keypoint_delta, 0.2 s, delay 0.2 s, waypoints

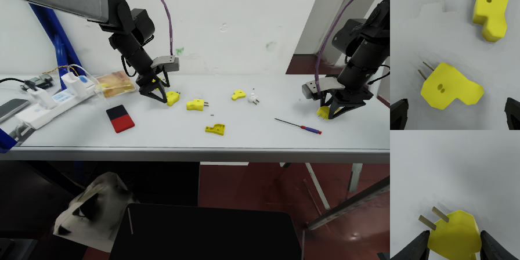R 398 315 377, 1 100 2, 6 -2 100, 43. L -104 295 460, 48 88 -1, 2 -2 -100, 88. Camera 338, -1 72 69, 100 2 0

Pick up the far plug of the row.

R500500501499500475501500521 L508517503503499497499500506
